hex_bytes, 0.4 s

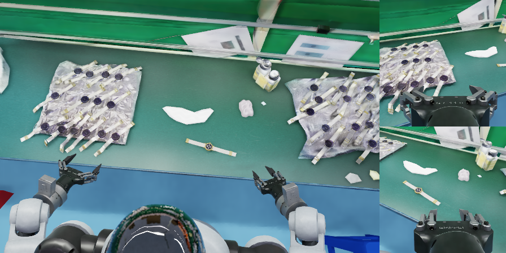R 278 1093 256, -23 68 70, 94 -2 33, 50. L -353 1067 289, 28 60 75, 93 0 -36, 102. Camera 1246, 1 93 37, 100 -1 0

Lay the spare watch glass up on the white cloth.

8BB69A9E28F46DD656A5B800800800800800800000
